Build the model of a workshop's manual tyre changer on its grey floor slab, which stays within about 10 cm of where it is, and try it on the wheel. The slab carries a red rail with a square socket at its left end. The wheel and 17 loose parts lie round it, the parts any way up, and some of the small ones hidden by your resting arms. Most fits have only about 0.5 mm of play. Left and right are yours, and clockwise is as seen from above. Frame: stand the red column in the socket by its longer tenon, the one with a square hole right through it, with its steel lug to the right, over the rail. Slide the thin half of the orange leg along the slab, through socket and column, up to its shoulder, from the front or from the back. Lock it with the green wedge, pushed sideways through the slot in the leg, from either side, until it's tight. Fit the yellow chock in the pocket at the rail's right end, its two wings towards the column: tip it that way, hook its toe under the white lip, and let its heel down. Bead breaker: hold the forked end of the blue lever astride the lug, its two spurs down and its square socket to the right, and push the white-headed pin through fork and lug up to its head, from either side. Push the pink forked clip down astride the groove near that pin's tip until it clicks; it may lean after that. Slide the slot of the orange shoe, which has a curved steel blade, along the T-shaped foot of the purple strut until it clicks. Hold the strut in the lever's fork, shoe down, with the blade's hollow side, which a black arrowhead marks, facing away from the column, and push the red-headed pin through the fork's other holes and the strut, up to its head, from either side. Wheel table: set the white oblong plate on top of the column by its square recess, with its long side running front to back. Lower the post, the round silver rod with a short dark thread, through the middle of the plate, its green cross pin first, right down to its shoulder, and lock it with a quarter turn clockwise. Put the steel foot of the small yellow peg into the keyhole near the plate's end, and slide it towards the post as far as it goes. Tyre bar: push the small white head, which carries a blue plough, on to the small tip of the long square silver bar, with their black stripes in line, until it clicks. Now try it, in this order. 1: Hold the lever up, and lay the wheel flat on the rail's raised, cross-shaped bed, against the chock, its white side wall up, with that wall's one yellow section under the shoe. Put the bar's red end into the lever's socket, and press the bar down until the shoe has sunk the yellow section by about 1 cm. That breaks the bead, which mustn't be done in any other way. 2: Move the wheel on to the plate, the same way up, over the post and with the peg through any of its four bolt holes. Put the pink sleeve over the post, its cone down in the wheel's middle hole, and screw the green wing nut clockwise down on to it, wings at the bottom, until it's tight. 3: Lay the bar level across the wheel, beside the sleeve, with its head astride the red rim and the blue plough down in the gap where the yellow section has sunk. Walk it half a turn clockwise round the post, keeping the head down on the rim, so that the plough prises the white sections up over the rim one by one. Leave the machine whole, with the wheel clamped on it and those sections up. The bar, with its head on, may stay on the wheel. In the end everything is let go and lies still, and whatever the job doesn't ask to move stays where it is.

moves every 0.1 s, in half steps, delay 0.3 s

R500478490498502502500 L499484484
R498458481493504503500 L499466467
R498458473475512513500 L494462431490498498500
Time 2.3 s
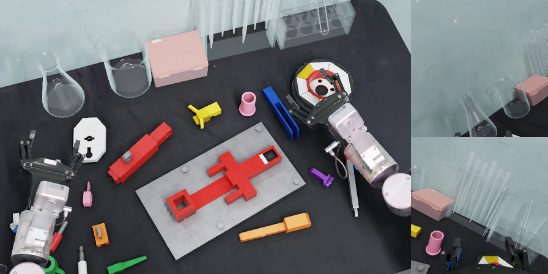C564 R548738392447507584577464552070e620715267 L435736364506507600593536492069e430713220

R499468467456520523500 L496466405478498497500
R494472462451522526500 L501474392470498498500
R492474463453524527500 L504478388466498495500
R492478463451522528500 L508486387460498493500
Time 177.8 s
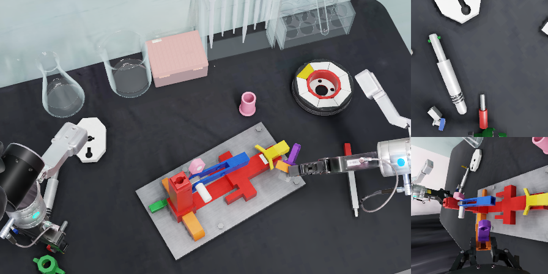C564 R539736348409542503541585534022e639685282 L430761323496600494592501461030e417653265

L500518502e512492513
L494516501
L498512500500500500470
L497508497500500500470
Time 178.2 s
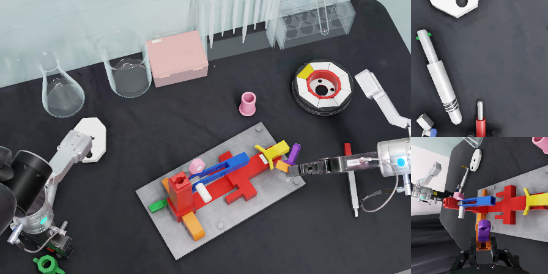C564 R539736348409542503541585534022e639685282 L431767323495600493592502462030e419655267

L498502500500500500483
L498502500500500500488
L498502500500500500488
L496502499500500500488
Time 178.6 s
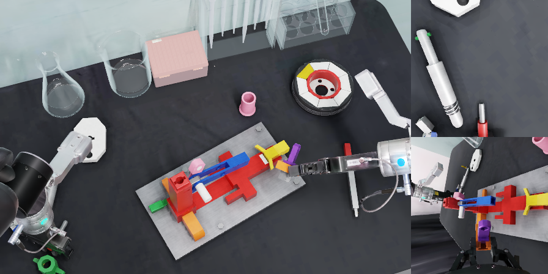C564 R539736348409542503541585534022e639685282 L431769323495600493592502462013e419655268

L498492500
L498482500
L500450500
L500424500
L499444506
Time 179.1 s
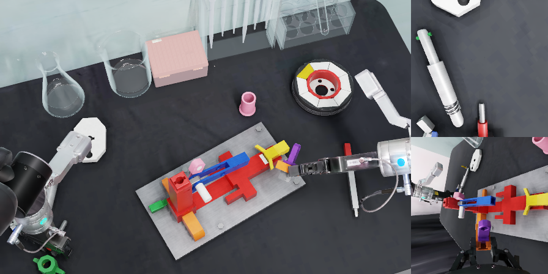C564 R539736348409542503541585534022e639685282 L431767323495600493592502462013e419654267

L501478506e500480498
L502498498e503490503
hold
L504498501
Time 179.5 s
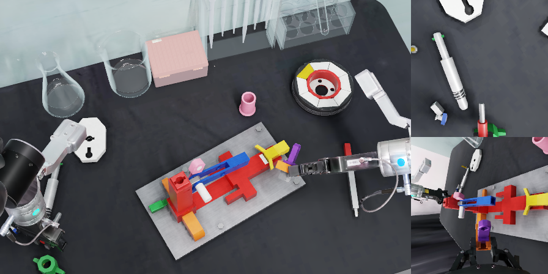C564 R539736348409542503541585534022e639685282 L430758323495600493592502462013e417649265

L504498501
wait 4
R497504497512504492490 L494482507504506501490
R493508494524508485490 L487464514506512501490
R479520475534512477490 L484460525518530500490
R467530464543516470490 L491466533529546500490
